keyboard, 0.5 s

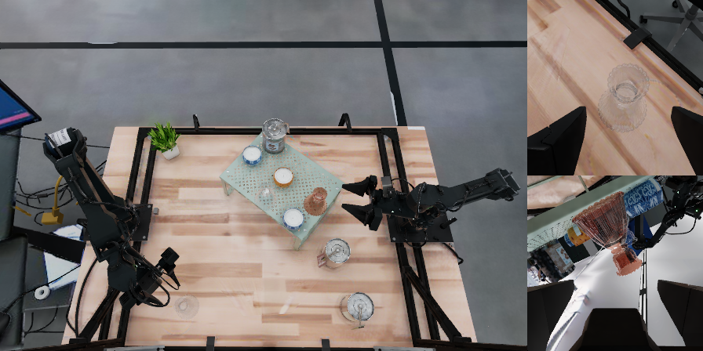R 228 828 325, -98 2 21, -20 -47 -86, 80. L -265 934 84, 53 72 -44, -65 1 -76, 59. Camera 1056, 0 90 43, 100 0 0

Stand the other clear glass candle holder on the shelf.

L> d2 f4 s3
